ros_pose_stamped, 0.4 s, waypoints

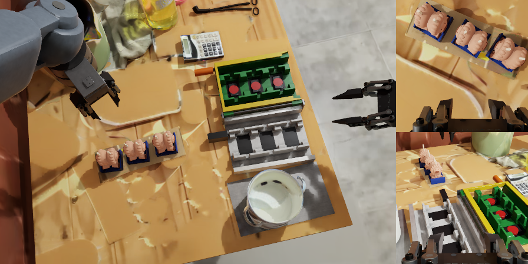R 487 -238 129, 9 85 -51, 99 -11 -1, 51. L 492 262 108, 0 1 -100, -65 76 0, 47. Camera 158 -8 868, 35 8 -93, 3 -100 -7
right_pose: {position: {x: 0.4869, y: -0.2376, z: 0.1287}, orientation: {x: -0.649, y: -0.579, z: -0.365, w: 0.332}}
right_gripper: {position: 0.0515}
left_pose: {position: {x: 0.4923, y: 0.2622, z: 0.1083}, orientation: {x: -0.346, y: 0.938, z: 0.002, w: 0.002}}
left_gripper: {position: 0.0469}

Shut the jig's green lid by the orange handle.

right_pose: {position: {x: 0.4906, y: -0.2696, z: 0.1296}, orientation: {x: -0.660, y: -0.571, z: -0.369, w: 0.320}}
right_gripper: {position: 0.0519}
left_pose: {position: {x: 0.4923, y: 0.2619, z: 0.1082}, orientation: {x: -0.346, y: 0.938, z: 0.002, w: 0.003}}
left_gripper: {position: 0.0481}
